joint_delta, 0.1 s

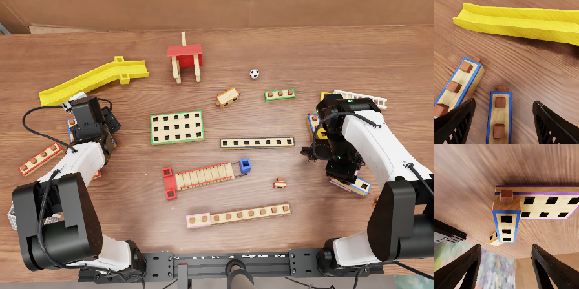R joints 3 95 64 -78 24 -53, 218 -312 101, -25 -43 -87, 87 -49 -1, 53. L joints 12 97 45 4 -15 -16, 395 381 68, 58 39 -72, 56 -83 1, 65. Camera 27 32 872, 34 0 -94, -2 -100 -1

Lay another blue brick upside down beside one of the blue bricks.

R500500500500500500501 L501497491504493499499
